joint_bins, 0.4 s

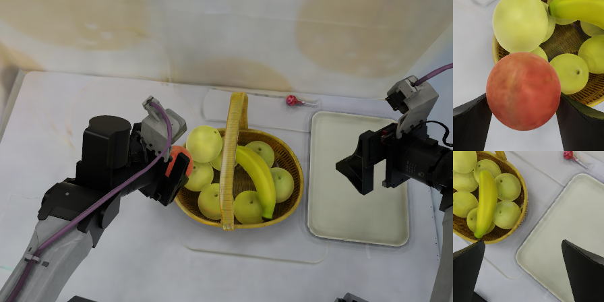R joints -25 68 71 -61 -47 -35, 268 -232 246, 63 51 -58, 50 -84 -20, 86. L joints -15 64 46 -24 23 13, 279 93 150, 55 -55 -62, -65 -75 9, 65. Camera 3 4 864, 40 -2 -92, -1 -100 2

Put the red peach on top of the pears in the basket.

128 128 128 128 128 128 254 110 121 121 132 117 118 170
